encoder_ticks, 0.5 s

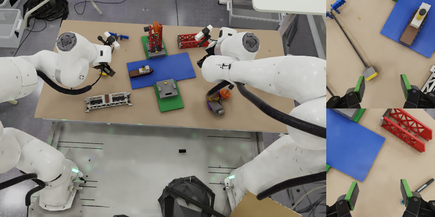R joints 38 -11 -16 -150 19 171 -40, 508 -213 118, 45 29 -84, 70 -70 14, 71. L joints -24 -19 2 -157 -1 162 22, 443 230 99, 36 -17 -92, -66 -74 -12, 64. Camera -224 -27 1051, 44 0 -90, 4 -100 2
2480,1919,1864,337,2268,3998,1596,71,1779,1829,2071,256,2038,3895,2299,64

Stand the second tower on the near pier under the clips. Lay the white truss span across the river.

2630,2074,1648,567,2631,3747,1071,72,1723,1768,2091,244,2047,3721,2440,64
